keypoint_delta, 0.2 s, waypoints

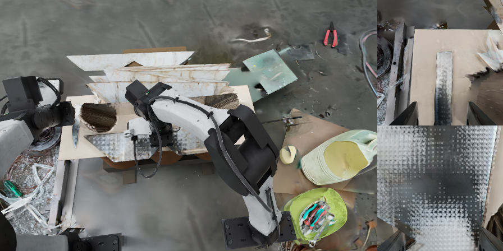R -48 702 258, 0 100 0, -11 0 99, 59. L -344 645 314, -7 83 55, 99 0 13, 39. Camera 724, 5 92 39, 100 -6 0

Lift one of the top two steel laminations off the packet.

R499498501502500503503501494 L500500500505500501496500500
